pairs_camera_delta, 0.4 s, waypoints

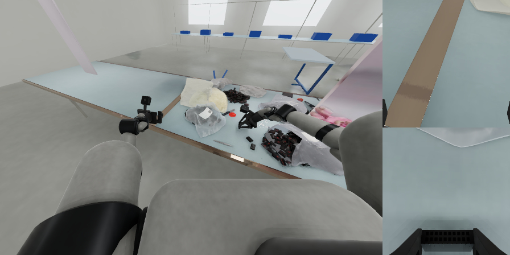R 325 -20 706, -53 38 76, 36 -71 61, 37. L -222 -82 656, 15 -32 94, 99 12 -12, 89. Base. Camera 534, 0 -70 -71

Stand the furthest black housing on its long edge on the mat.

R: position x=-11 y=-3 z=+8 rotation rx=+4.7 ry=-7.8 rz=+12.0 grip=-37 | L: position x=+0 y=+0 z=+0 | base forward=+0 left=+0 turn_left=+0.0
